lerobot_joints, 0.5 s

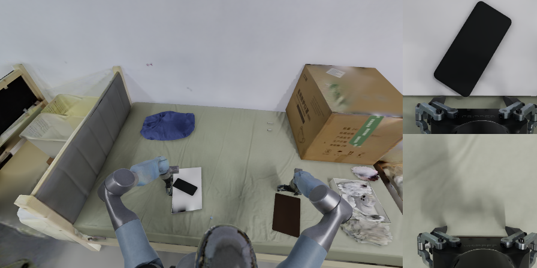R joints -134 -54 42 59 147 -34 -3, 592 -485 0, 21 -4 -98, -15 -99 1, 103. L joints 137 54 -67 -71 -54 17 46, 549 279 1, 2 -13 -99, -99 -15 0, 103. Camera -59 55 1233, 68 4 -74, 9 -100 2
{"right_j1.pos": -133.9, "right_j2.pos": -54.0, "right_j3.pos": 41.8, "right_j4.pos": 59.3, "right_j5.pos": 147.4, "right_j6.pos": -34.4, "right_j7.pos": -2.8, "right_grip.pos": 100, "left_j1.pos": 137.0, "left_j2.pos": 53.6, "left_j3.pos": -67.4, "left_j4.pos": -70.8, "left_j5.pos": -54.0, "left_j6.pos": 17.2, "left_j7.pos": 45.6, "left_grip.pos": 100}

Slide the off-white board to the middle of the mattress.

{"right_j1.pos": -133.8, "right_j2.pos": -55.1, "right_j3.pos": 40.3, "right_j4.pos": 59.2, "right_j5.pos": 148.7, "right_j6.pos": -33.8, "right_j7.pos": -3.8, "right_grip.pos": 100, "left_j1.pos": 139.0, "left_j2.pos": 59.9, "left_j3.pos": -71.5, "left_j4.pos": -71.0, "left_j5.pos": -57.2, "left_j6.pos": 23.1, "left_j7.pos": 43.5, "left_grip.pos": 100}
